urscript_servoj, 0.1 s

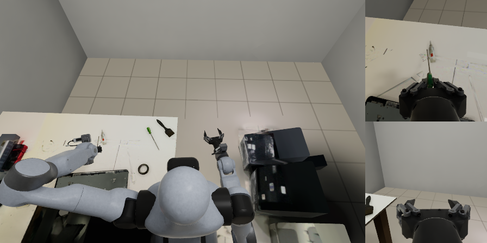R joints -75 78 29 116 12 -24 -6, 541 -205 123, 96 14 -23, 14 -99 0, 90. L joints 69 40 2 -117 -132 9 -19, 407 524 162, 47 22 -85, 24 -96 -12, 15. Camera -142 3 1266, 55 -1 -83, -4 -100 -1
servoj([-1.3155, 1.3550, 0.5053, 2.0264, 0.2113, -0.4252, -0.0992]) # right
rq_move(0) # right
servoj([1.2048, 0.7004, 0.0360, -2.0455, -2.3119, 0.1652, -0.3310]) # left
rq_move(213) # left

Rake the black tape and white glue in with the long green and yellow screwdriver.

servoj([1.2091, 0.6358, 0.1050, -2.0439, -2.2203, 0.0172, -0.3291]) # left
rq_move(255) # left
